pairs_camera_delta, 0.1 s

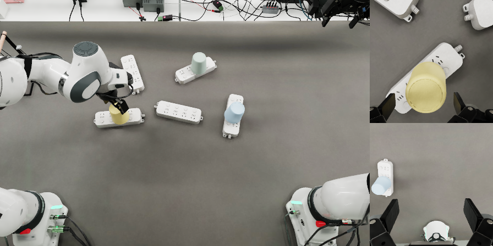R 504 -322 807, -4 45 89, 100 6 1, 88. L -292 -64 1018, -1 44 90, 83 51 -23, 88. Camera 1034, 2 -39 -92

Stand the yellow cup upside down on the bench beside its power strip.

L: position x=+3 y=+6 z=+16 rotation rx=-0.5 ry=-0.1 rz=-0.2
